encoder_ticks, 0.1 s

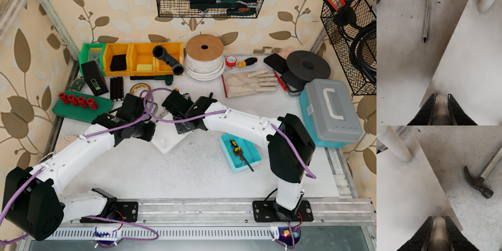R joints 54 109 87 -46 17 32, 302 24 113, 45 12 -88, 31 -95 3, 12. L joints -27 73 50 -38 -1 -5, 278 166 116, 45 -19 -87, -38 -93 1, 12. Camera -114 -4 840, 49 3 -87, 0 -100 -4
2662,3285,3039,1523,2245,2412,12,1736,2881,2617,1618,2035,1991,12

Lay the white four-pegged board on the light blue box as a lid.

2662,3246,3126,1425,2244,2410,0,1739,2858,2711,1505,2030,1996,0
